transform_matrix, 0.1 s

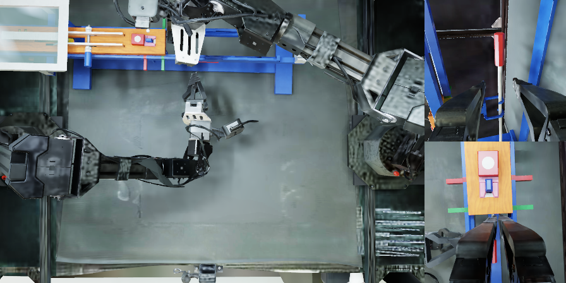R 239 74 187, 2 50 -87, 100 -5 0, 0. L 174 25 84, 98 -6 -17, -17 -3 -98, 34. Camera 10 -13 839, 2 0 -100, 0 -100 0
right matrix: 0.048 0.999 0.024 0.239 0.866 -0.054 0.498 0.074 0.498 -0.003 -0.867 0.187; gripper: 0.000
left matrix: -0.055 -0.172 0.984 0.174 -0.998 -0.033 -0.061 0.025 0.043 -0.985 -0.170 0.084; gripper: 0.034

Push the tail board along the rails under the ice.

right matrix: 0.035 0.999 0.017 0.232 0.867 -0.039 0.497 0.085 0.497 -0.003 -0.868 0.185
left matrix: -0.055 -0.172 0.984 0.174 -0.998 -0.032 -0.061 0.025 0.042 -0.985 -0.170 0.084
